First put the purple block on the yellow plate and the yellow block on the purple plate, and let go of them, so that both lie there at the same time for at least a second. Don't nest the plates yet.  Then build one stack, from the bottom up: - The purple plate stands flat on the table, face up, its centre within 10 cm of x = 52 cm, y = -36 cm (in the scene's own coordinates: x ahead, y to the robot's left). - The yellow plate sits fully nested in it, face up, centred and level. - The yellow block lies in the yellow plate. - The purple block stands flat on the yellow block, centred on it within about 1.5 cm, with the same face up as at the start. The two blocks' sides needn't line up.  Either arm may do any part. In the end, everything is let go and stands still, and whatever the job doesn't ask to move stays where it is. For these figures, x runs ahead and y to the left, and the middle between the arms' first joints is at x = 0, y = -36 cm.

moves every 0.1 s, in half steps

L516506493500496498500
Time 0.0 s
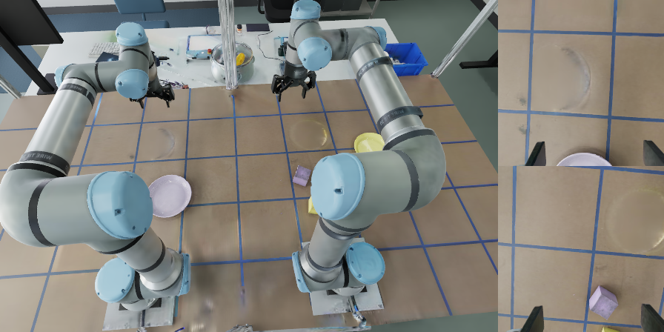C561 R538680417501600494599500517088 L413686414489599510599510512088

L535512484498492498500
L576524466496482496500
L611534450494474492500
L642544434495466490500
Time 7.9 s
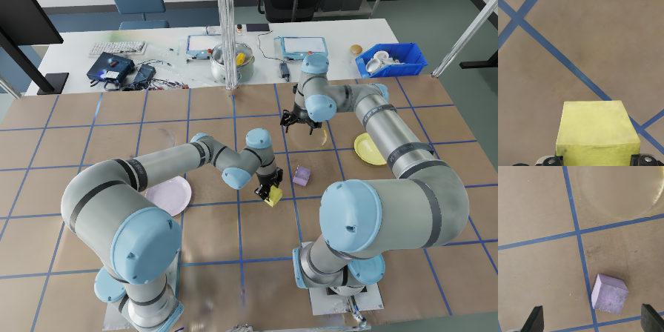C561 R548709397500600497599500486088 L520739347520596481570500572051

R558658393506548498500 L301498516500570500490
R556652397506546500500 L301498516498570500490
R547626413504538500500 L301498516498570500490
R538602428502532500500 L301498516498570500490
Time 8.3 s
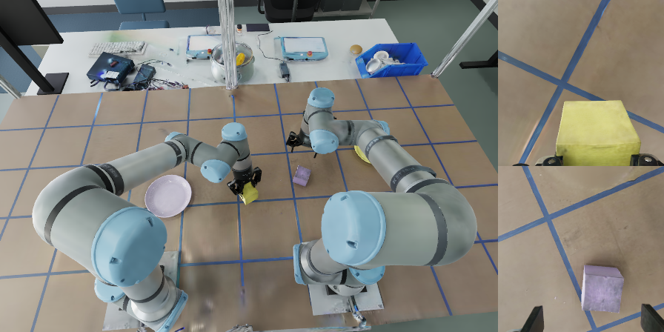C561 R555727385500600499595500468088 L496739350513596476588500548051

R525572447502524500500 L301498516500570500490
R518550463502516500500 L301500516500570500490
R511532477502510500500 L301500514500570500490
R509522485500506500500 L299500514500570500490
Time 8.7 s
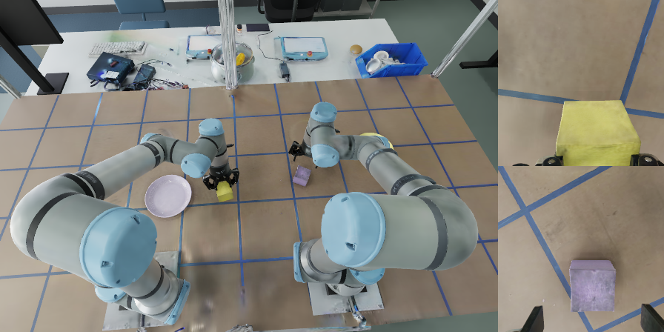C561 R558735380500600500592500461088 L472739352506596473598500521051

R505512490 L299498516500570500490
R502508494 L299498516500570500490
R502504496 L301498516500570500490
L301500516498570500490
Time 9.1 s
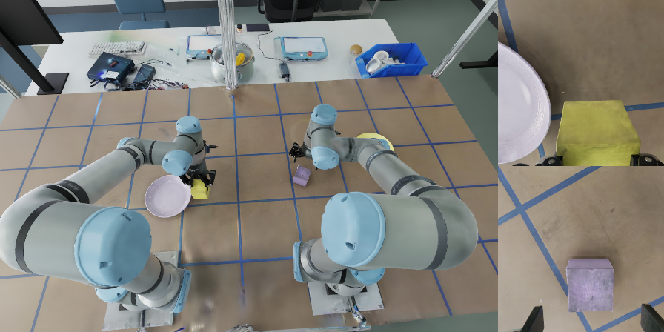C561 R558736379500600499592500460088 L448739354498596473600500491051

L309506515498568500490
L317512515498564500490
L351518513500552500490
L381522509500542500490
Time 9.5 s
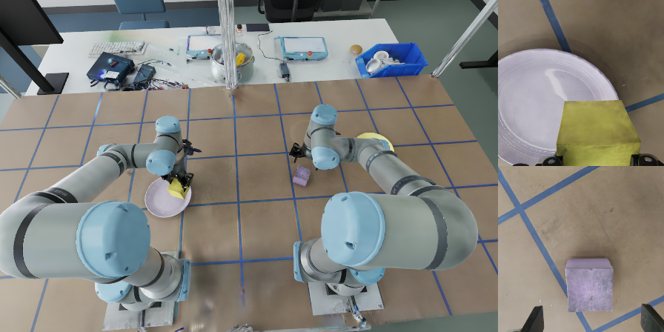C561 R558736379500600499592500460088 L426741356491596474594500465051

L420522505500528500490
L448520503500518500490
L470516502500510500490
L484514503
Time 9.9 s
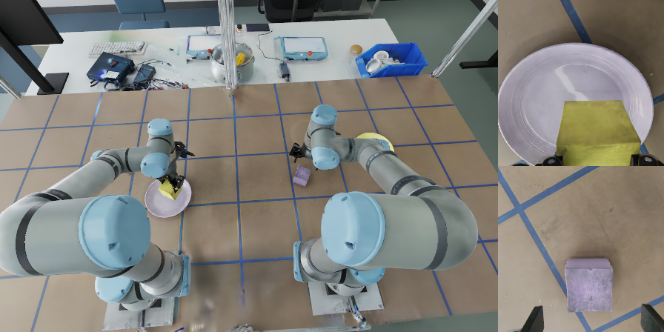C561 R558736379500600499591500460088 L419743356488596475590500457051

L492510502
L496506502
L498504502
hold
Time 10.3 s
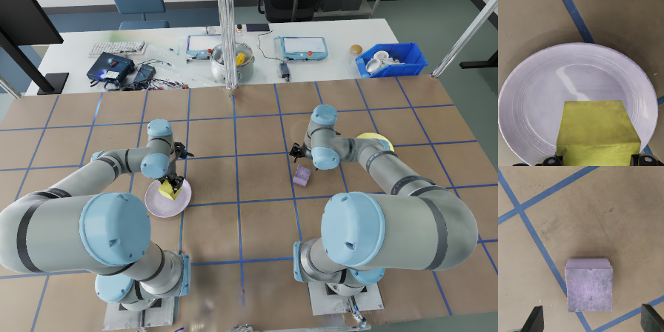C561 R558736379500600499591500460088 L418744357488596475590500456051

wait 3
R500520500 L486512495
R500542498502496500500 L473524490
R500574496 L471540488
R500600494 L473554490
R500604496500496500500 L480550493
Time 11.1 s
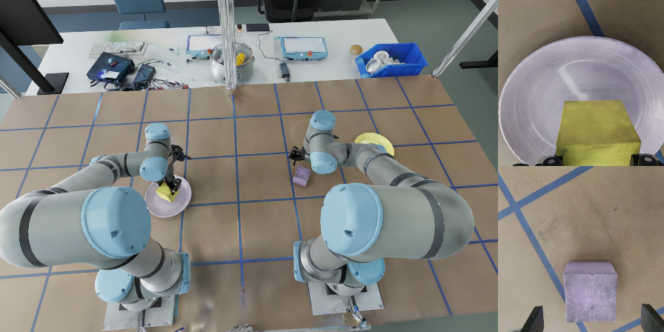C561 R558743379500600500592500461088 L415749356488596475590500456051

R502602496 L488544495
R502582496 L494532498
R502562498 L498524498
R500544498 L500514500
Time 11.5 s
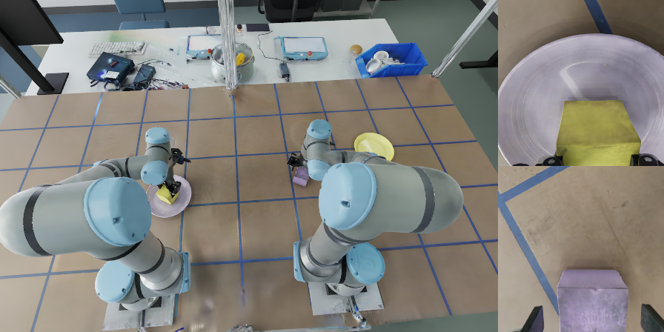C561 R558753379500600500592500462088 L414753355488596475590500456051

R500530498 L500508500
R500518498 L500504500
R500512498
R500506498
